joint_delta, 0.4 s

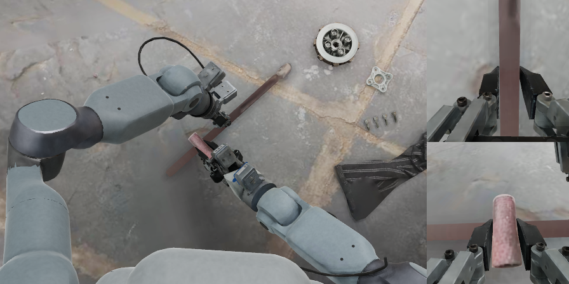R joints -55 65 -33 72 25 2 3, 382 54 38, 56 61 -56, 73 -68 -2, 26. L joints 9 -73 75 -52 -81 35 9, 455 -3 16, 1 -36 -93, -67 -69 26, 20. Camera 104 8 1442, 20 1 -98, 6 -100 0

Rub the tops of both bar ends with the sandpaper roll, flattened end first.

R505493505499503499497474 L501499502503501501500480
